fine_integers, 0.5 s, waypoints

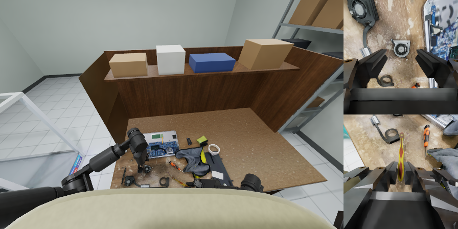R 337 -98 43, 29 58 -76, 88 -47 -2, 13. L 455 174 59, -1 -1 -100, 99 -15 0, 60. Base. Camera 117 0 833, 73 0 -68, 0 -100 0
33735,-9806,4284,-22756,-13499,-8181,1347,45461,17449,5931,23849,20435,-125,6013,0,0,0

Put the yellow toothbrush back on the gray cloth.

32538,-11808,3684,-22945,-13560,-8170,0,45427,17500,6038,23885,20387,-112,6212,0,0,-24
